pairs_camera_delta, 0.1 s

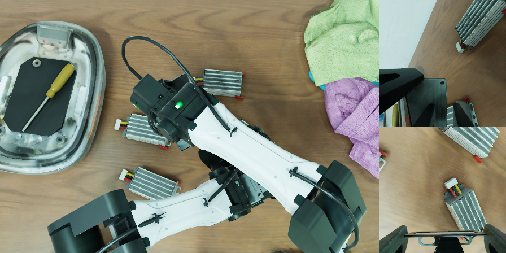R 30 -9 803, 24 -5 97, 85 -48 -23, 64. L 49 10 814, -22 -71 67, 47 52 71, 15. Camera 906, 1 -33 -94

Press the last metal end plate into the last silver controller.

R: position x=+0 y=+0 z=+0 grip=-14 | L: position x=-1 y=+1 z=+1 rotation rx=+0.4 ry=-0.3 rz=+0.1 grip=+1
